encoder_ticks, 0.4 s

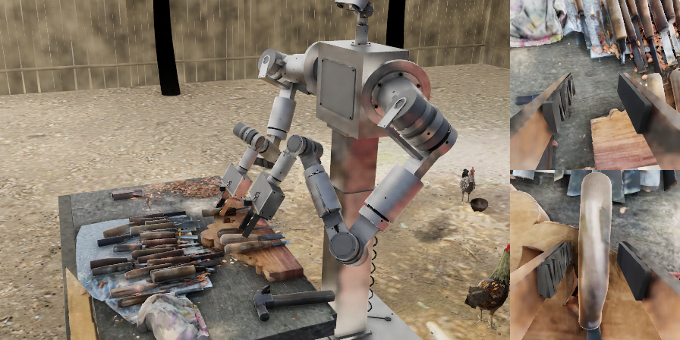R joints 115 -94 -112 -95 -20 100 33, 415 -149 56, 50 -2 -86, -3 -100 1, 45. L joints 50 73 -41 -118 -15 119 -56, 469 291 185, 50 -8 -86, -17 -99 -1, 42. Camera 946 1674 908, -32 -88 -34, -94 34 0
3357,975,769,968,1825,3187,2422,45,2622,2878,1580,708,1882,3404,1407,42

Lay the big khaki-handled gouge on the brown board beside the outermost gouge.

3377,966,775,948,1821,3225,2404,44,2622,2878,1580,708,1882,3404,1407,40
